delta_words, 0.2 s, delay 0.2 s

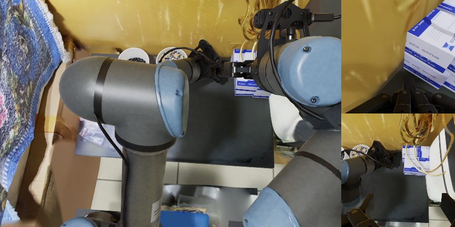R 163 586 290, 3 89 45, 100 -2 -3, 88. L 146 989 512, 62 64 44, 58 -1 -81, 0. Camera 1028, -3 95 32, 100 3 0

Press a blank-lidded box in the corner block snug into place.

L right 7 down 8 tipaway 0
